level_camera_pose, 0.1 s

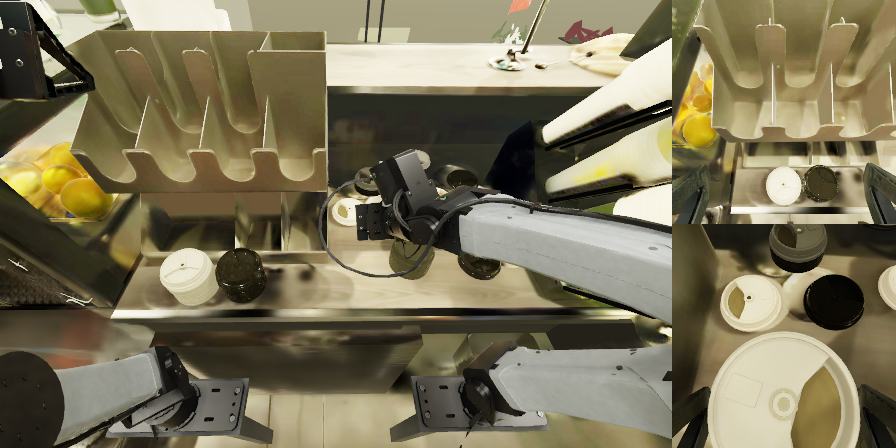R 106 425 384, -7 72 69, 99 0 11, 91. L -295 109 277, -2 61 79, 100 0 2, 98. Camera 548, 1 75 66, 100 -1 0
R527606346493572569599500511091 L426527319498561579600500502098

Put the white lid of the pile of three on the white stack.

R511599336479570568596501529084
